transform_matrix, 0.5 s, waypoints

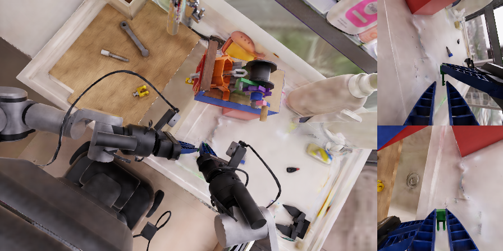R 329 -208 58, 44 45 -77, 18 -89 -42, 15. L 301 -181 53, 40 -83 -39, -15 -49 86, 17. Camera 249 -71 743, 15 -8 -98, 56 -81 15
right matrix: 0.879 0.175 0.443 0.329 -0.052 -0.889 0.454 -0.208 0.474 -0.422 -0.773 0.058; gripper: 0.015
left matrix: 0.902 -0.152 0.404 0.301 0.288 -0.486 -0.825 -0.181 0.322 0.861 -0.395 0.053; gripper: 0.017

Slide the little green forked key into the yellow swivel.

right matrix: 0.879 0.176 0.443 0.329 -0.051 -0.890 0.454 -0.208 0.474 -0.421 -0.773 0.058; gripper: 0.000
left matrix: 0.902 -0.152 0.405 0.310 0.290 -0.481 -0.827 -0.199 0.321 0.863 -0.390 0.046; gripper: 0.016
